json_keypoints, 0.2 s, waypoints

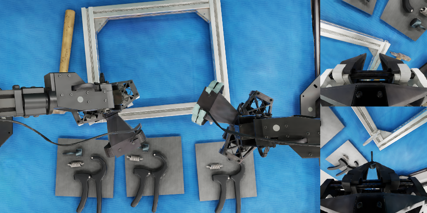R -27 -188 100, 1 -1 -100, 87 -48 1, 17. L 28 124 53, -3 12 -99, -42 90 12, 38. Camera 1 -3 836, 2 -1 -100, -2 -100 1
{"right": {"points": [-27.3, -186.6, 220.1, -42.9, -179.4, 99.8, -10.4, -197.3, 100.3]}, "left": {"points": [31.2, 108.9, 172.2, 15.8, 149.9, 56.7, 40.1, 97.5, 49.6]}}

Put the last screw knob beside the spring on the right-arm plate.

{"right": {"points": [-58.6, -171.6, 226.3, -68.0, -167.4, 106.3, -48.8, -172.9, 106.2]}, "left": {"points": [61.6, 156.2, 170.4, 50.5, 204.0, 57.1, 68.0, 148.9, 47.2]}}
